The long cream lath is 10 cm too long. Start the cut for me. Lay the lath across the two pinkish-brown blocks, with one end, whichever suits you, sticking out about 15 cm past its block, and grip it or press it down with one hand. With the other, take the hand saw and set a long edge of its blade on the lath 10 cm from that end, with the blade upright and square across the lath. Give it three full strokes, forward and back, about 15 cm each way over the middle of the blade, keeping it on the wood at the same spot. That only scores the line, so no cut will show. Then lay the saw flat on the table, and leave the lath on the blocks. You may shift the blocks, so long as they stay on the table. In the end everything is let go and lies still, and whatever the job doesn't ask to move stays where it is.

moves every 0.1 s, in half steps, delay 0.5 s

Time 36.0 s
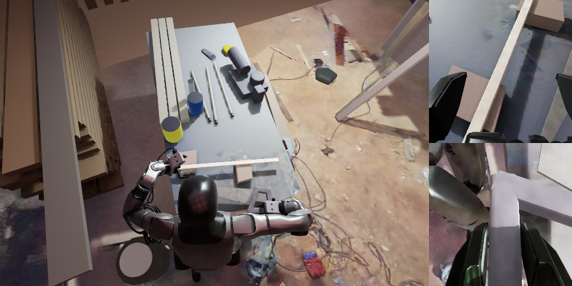C561 R554762306423563504501495600024e575699285 L475734352575555535541503409082e422723300

R524478496523516492490 L505506503496502501500
R524484496527524491490 L507504505498504502500
R528486495528528489490e499476462 L507502507
R525486501530528488490 L509504506498506502500
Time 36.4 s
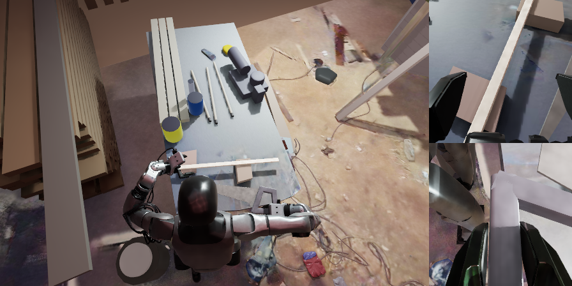C561 R558758305424563513505485599024e575697283 L475733352576555535540503408082e422722300

R525484514534528487490 L509502506
R524484520536528487490 L509504506498506502500
R525488512534530487490 L509502504
R523490506532530486490 L509502506498506502500
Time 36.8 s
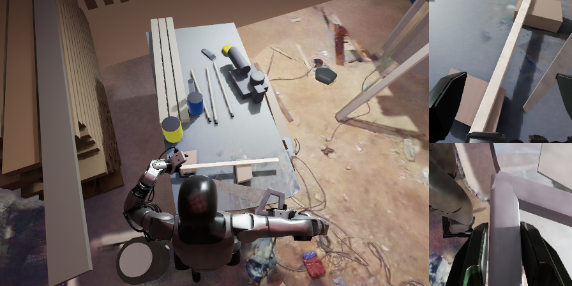C561 R563756302431566530517475595024e575693279 L476733353576557533538503408082e422722302

R522490506529530482490 L509502506
R520490506525532481490 L509504506498506502500
R518490507525532479490 L511508506498506502500
R516492509524534477490 L512512508498506502500
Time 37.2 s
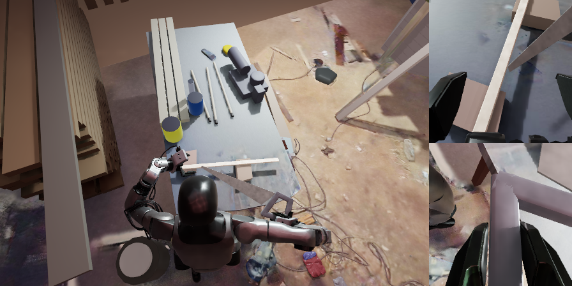C561 R568754300444565550530460586024e574689272 L478733354576558530535502406082e423721304

R515492505522534476490 L514520510498508502500
R515492503521532474490 L516524509499508504500
R517492503521534474490 L516526511501508504468
R516492499519534474490 L516526511501508504468
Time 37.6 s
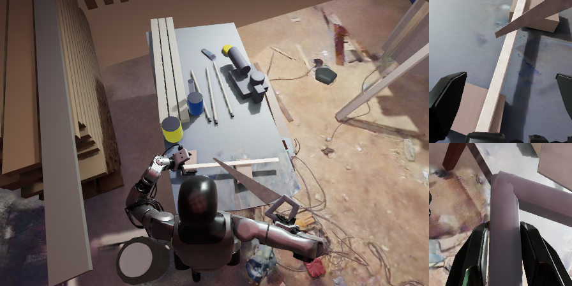C561 R571754299461563567539446574024e572685265 L480734354576559527532502405082e424720306

R513494495516534475490 L516526511498508502480
R511494492513532473490 L516526511499508504500
R506494489511532470490 L516526509499510504500
R504492489508530468490e458510451 L514526510501510504500
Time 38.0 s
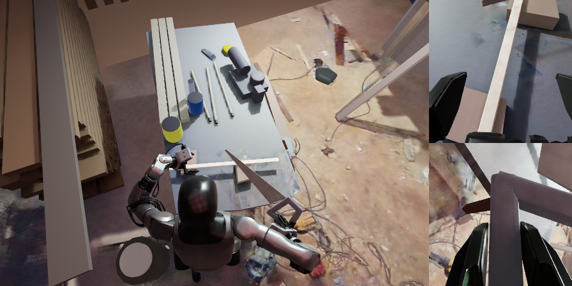C561 R573753299483559579543432560024e568682257 L482737356577560523528501404076e426721308

R500492492506520478490 L509518506500506502500
R499492494505518481490 L509516506500506502500
R499492494504518479490 L512514508500506502500
R499490494506520478490 L512514508500506502500
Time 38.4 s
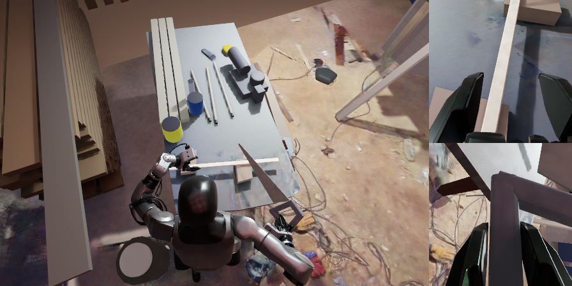C561 R575753298507552585542421545024e564683250 L485742357577561519524500403050e428722310

R499490494504516479490 L511514506500506502500
R495490495504512479490 L509512506500506502500
R495490495504512477490 L511512506500506502500
R495488497503510481490 L509510506
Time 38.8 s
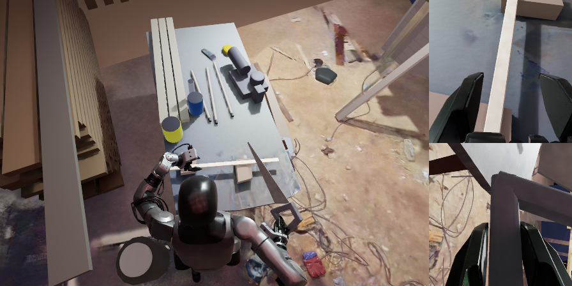C561 R576752297525548584536415538024e559685244 L487745358577562515520499402050e430722312

R495488497503506481490 L509508504502504502500
R493488497503504481490 L507508505502504502500
R494488499503504481490 L509506504
R494486499503502483490 L509506504500506502500
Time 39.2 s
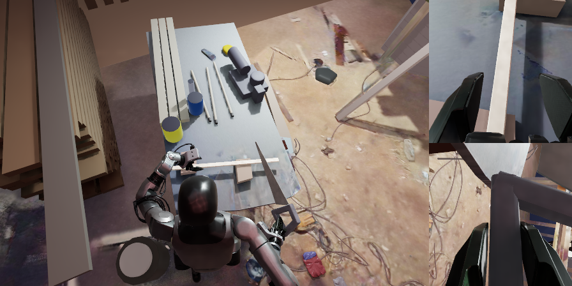C561 R576752296538544581530411534024e555689240 L488748359576563512517499401050e432723313

R494486499501502484490 L509504504
R494488499501502485490 L507504505
R494486501503502485490 L507504503
R494486501504502487490 L507504503502504500500
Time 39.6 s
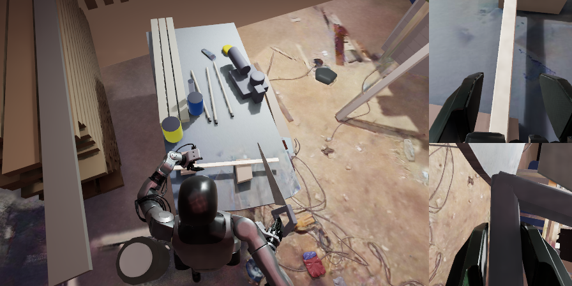C561 R575752295545540580523408533024e552692238 L489750360576564511516499401050e434723314

R494486501501502485490 L507504505
R494486499501502485490 L507504505502504502500
R494484501503500485490 L509502504
R494484501503500485490 L509502502500504502500
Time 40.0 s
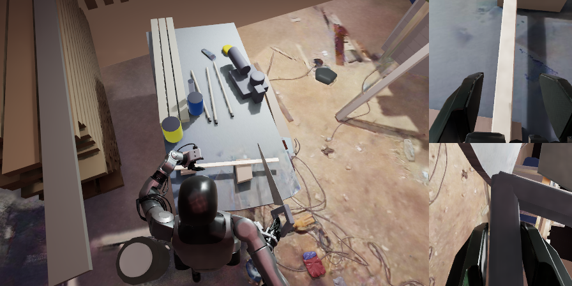C561 R574752295549537579516407534024e550695237 L490751361576565509514498401050e435723315

R494486501502500487490e478508490 L507502503
R496488499502502487490e476510490 L507502503
R496486499501502485490 L507502503502504500500
R496486501502500487490 L507500503
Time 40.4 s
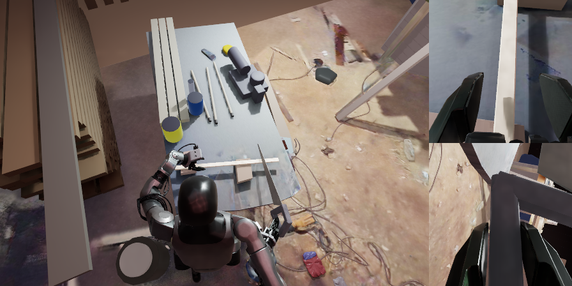C561 R573752295552535578510407534024e549697236 L491753361576565509513498401050e436724315

R498488498502500491490 L505498503
R498488500503500495490 L504496501
R498488500 L504496501
R498486500505500495490 L504496501
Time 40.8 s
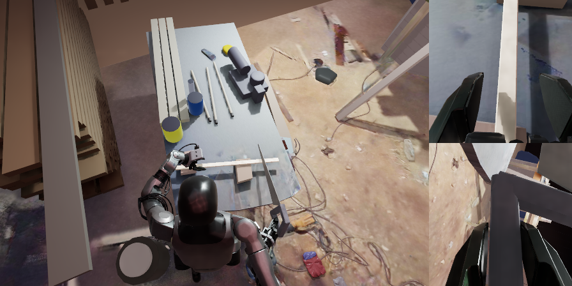C561 R572751295554532578505406535024e546699235 L492754361575565507512498401050e437724316

R498488502 L504496501
R498492500 L502496500
L502498500
hold
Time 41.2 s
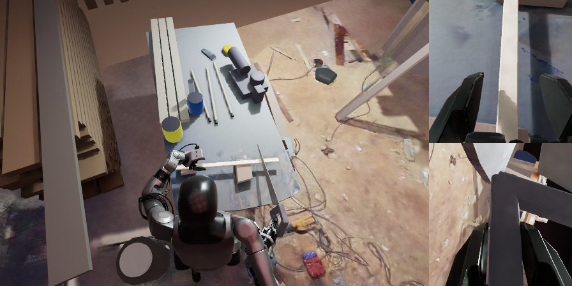C561 R572751295555531577503407536024e545700235 L492754362576565507511498401050e437724316

hold
hold
R500502500 L502504500
L502508500
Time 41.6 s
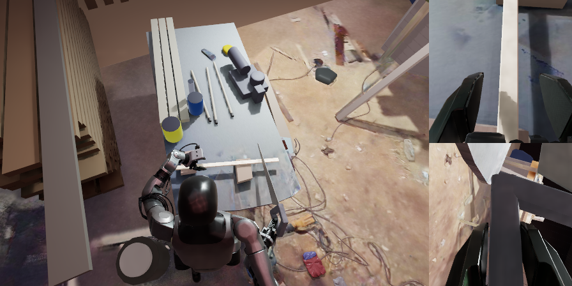C561 R572750295556529578501406534024e545700235 L492754362576565507511498401050e437723316

R500504500 L500514502
R500506500 L496520503
R498508500 L496522503
R500506500 L498516500
R500506500 L498516500
R500506500 L496516501
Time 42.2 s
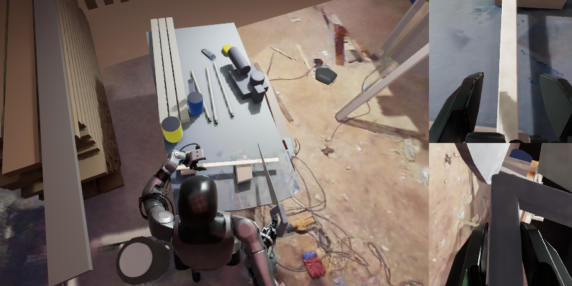C561 R572750295556528578501406533024e545700234 L493754362576565507510499400050e438724316

R500506500 L496518501
R498506500 L496516501
R500506500 L498512500
R500504500 L498512500
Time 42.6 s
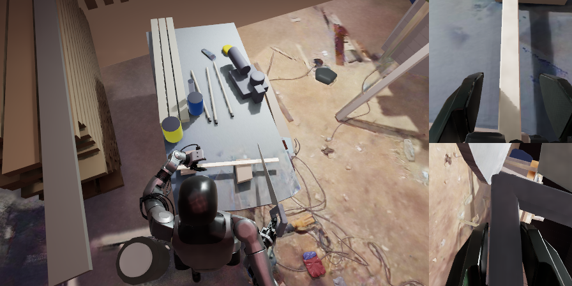C561 R572750295556528578501406533024e545701234 L493756362576565506509499400050e438724316

R500504500 L498514498
R500504500 L498512498
R500504500 L496510501498500502489
L498506500498500500489
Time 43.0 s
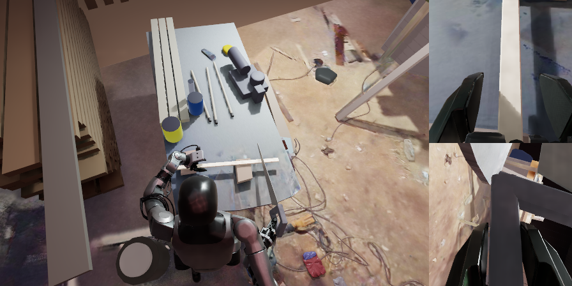C561 R572751295556528578501406533024e544702235 L493758362576565506509499400050e439725316

L498506500498500500494
hold
hold
hold
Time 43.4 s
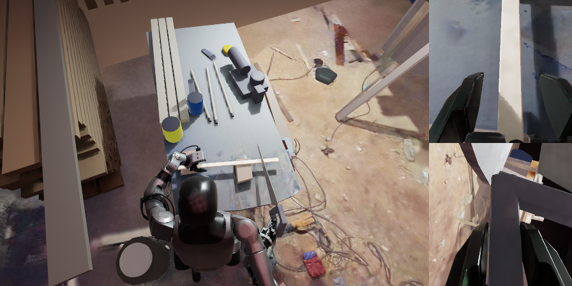C561 R572751295556528578501406534024e544702235 L493759362576565506509499400048e439726316

L500502500500500500460
L500500500500500500460
L500500500500500500474
L500500500500500500481
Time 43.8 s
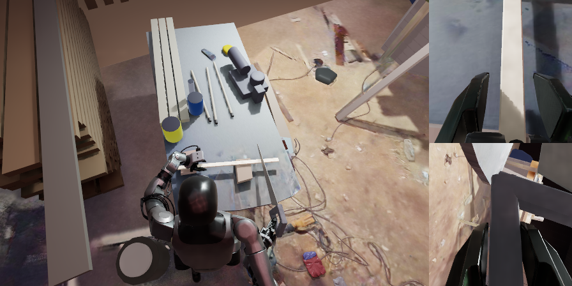C561 R572752295556528578501406534024e544702235 L492760362576565506509499400040e439726316

L500500498500500500481
L500500498500500500480
R500504500 L500500500
R500506500 L500502500
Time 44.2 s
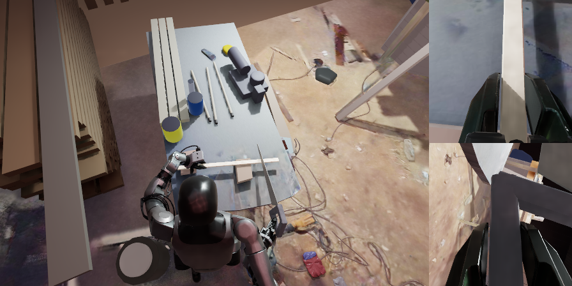C561 R572752295556528578501406534024e544702235 L492760362576565506509499400020e439726316

R500510500
R500510500
R500508500
R500508498
R500508498
R500510498
R500506500
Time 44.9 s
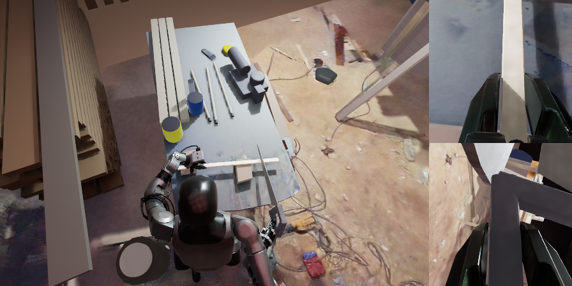C561 R572753295556528578501406533024e544703235 L492760362576565506509499400020e439726316

hold
hold
hold
hold
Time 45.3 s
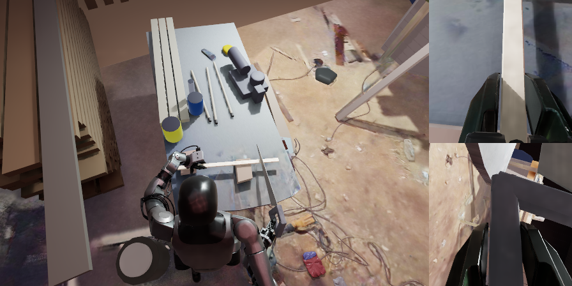C561 R571754295556528578501406533024e544704235 L492760362576565506509499400020e439726316

R500504510
R498506521
R497506529
R495504529
R496504531
R498502531
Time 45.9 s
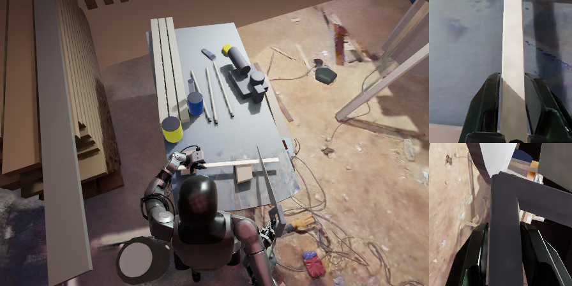C561 R571755295556528578501406533024e544705235 L492760362576565506509499400020e439726316

R497502529
R497502529
R497504529
R498504531
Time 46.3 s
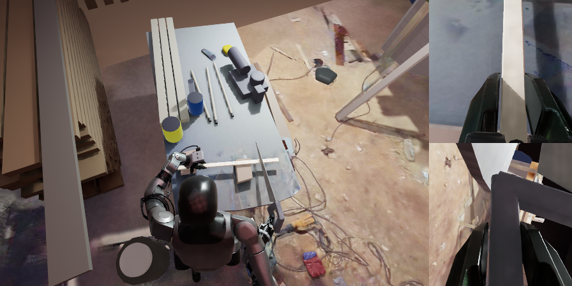C561 R571756301555527579501405532024e545710237 L492760362576565506509499400020e439726316

R498504531
R498504531
R498504531
R499504527
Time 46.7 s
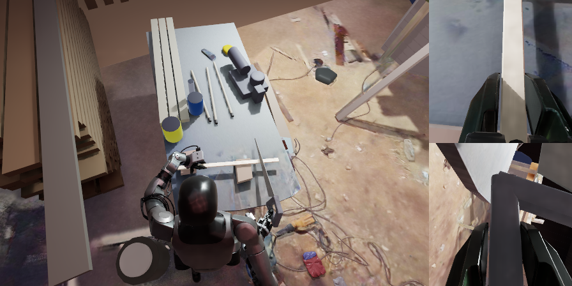C561 R570756306555528579501405533024e546714239 L492760362576565506509499400020e439726316

R499504527
R499504529
R498504531
R496504531
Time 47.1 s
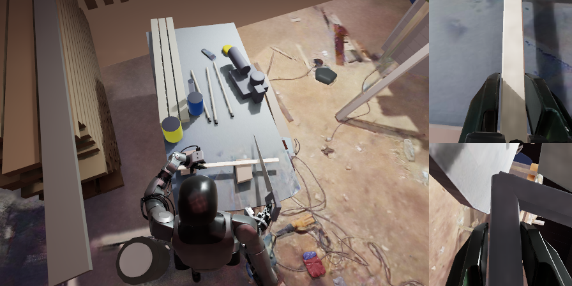C561 R569757313555528579501405533024e548720243 L492760362576565506509499400020e439726316

R497504529
R497506529
R499504527
R499504518
